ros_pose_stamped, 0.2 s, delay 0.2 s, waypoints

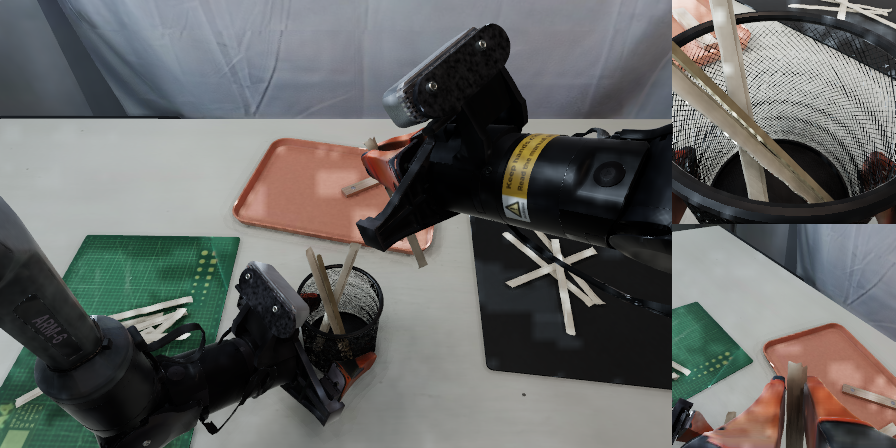R 295 -49 247, 69 60 -41, 69 -71 14, 6. L 256 -7 36, 56 -72 -42, -79 -61 0, 86. Camera -12 -14 483, 70 1 -72, 0 -100 -1
right_pose: {position: {x: 0.2953, y: -0.0494, z: 0.2469}, orientation: {x: -0.761, y: -0.352, z: -0.524, w: 0.150}}
right_gripper: {position: 0.0056}
left_pose: {position: {x: 0.2556, y: -0.0071, z: 0.0360}, orientation: {x: 0.756, y: -0.371, z: 0.485, w: 0.236}}
left_gripper: {position: 0.0859}

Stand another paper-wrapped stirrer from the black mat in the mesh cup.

right_pose: {position: {x: 0.2797, y: -0.0029, z: 0.2024}, orientation: {x: -0.748, y: -0.314, z: -0.504, w: 0.297}}
right_gripper: {position: 0.0000}
left_pose: {position: {x: 0.2557, y: -0.0071, z: 0.0361}, orientation: {x: 0.756, y: -0.373, z: 0.483, w: 0.236}}
left_gripper: {position: 0.0785}
